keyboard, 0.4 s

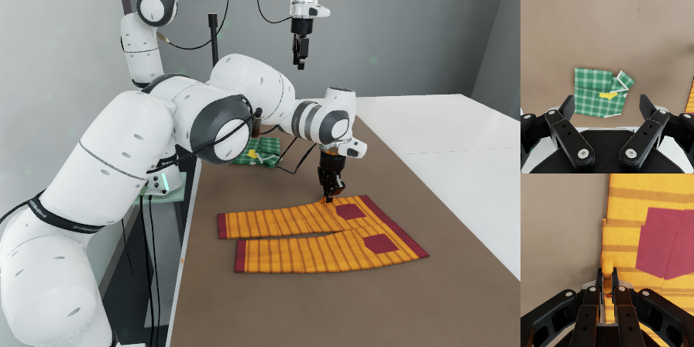R 212 579 870, 0 100 0, 30 0 -95, 12. L 135 253 1225, -4 100 -1, 8 -1 -100, 88. Camera 595, 0 49 87, 100 0 0

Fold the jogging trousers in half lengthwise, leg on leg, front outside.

R> d3 r23 s9 i1 j1 x12
